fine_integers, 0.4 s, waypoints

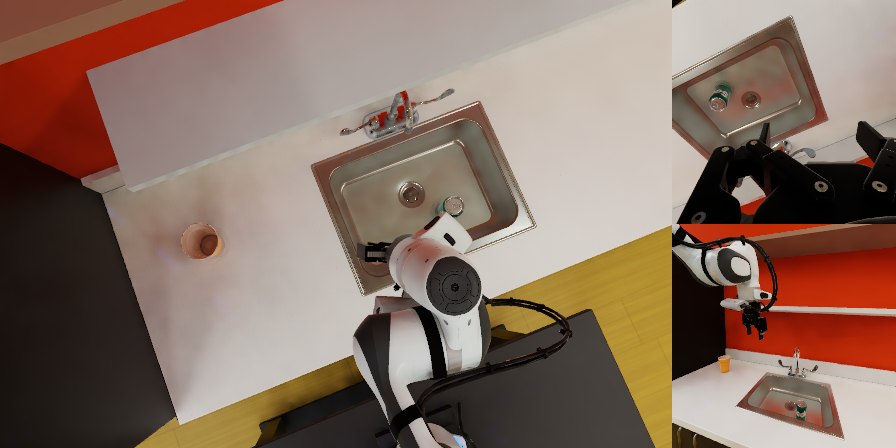R 462 -60 444, 24 4 -97, 38 92 13, 88. Camera 417 75 1414, 13 -5 -99, -36 -93 0
46217,-6000,44397,5892,28527,1269,8760

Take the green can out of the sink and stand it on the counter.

48065,-18026,31917,6518,28543,324,8760
